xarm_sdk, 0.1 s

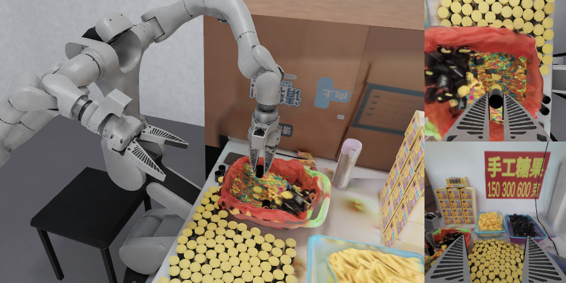R 350 -332 378, 92 1 -38, 0 -100 -1, 119. L 506 2 138, -1 0 -100, -100 0 1, 28. Camera 670 -939 896, -28 78 -56, 94 34 0
right.set_servo_cartesian([350.4, -332.4, 377.6, -179.0, -67.6, -0.8])
right.set_gripper_position(841)
left.set_servo_cartesian([505.8, 1.5, 137.8, 179.6, 0.2, -90.2])
left.set_gripper_position(197)

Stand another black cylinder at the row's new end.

left.set_servo_cartesian([505.9, 0.5, 140.0, 179.7, 0.0, -90.0])
left.set_gripper_position(166)
